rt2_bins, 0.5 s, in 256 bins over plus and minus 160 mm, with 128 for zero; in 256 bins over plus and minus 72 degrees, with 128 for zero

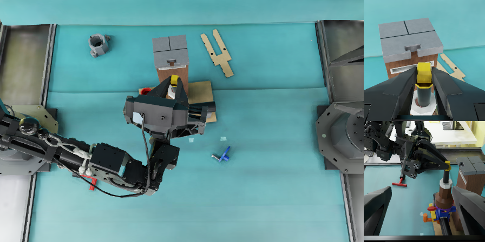R 1 -230 404, 1 99 -14, 100 -1 -1, 60. L 63 23 276, 95 -18 -24, -18 -98 4, 13. Camera -158 -3 784, 26 2 -96, 0 -100 -2

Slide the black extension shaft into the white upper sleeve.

0 128 128 128 128 128 128 26 128 127 119 128 128 128 255
